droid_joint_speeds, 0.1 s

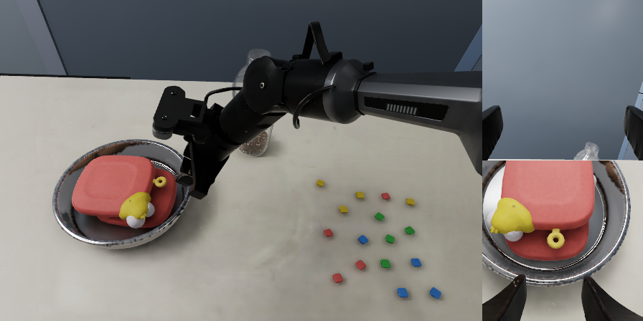R joints 45 119 -87 21 36 -58, 352 87 110, 15 53 -83, 99 -9 12, 45. L joints -14 29 -18 -10 -21 -6, 231 238 395, 92 -26 30, -34 -90 27, 100. Camera 0 7 509, 68 -2 -73, 3 -100 4

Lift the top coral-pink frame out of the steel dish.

[0.03, 0.05, 0.00, 0.01, -0.07, 0.01, 0.56, 0.00, 0.00, 0.00, 0.00, 0.00, 0.00, 0.00]
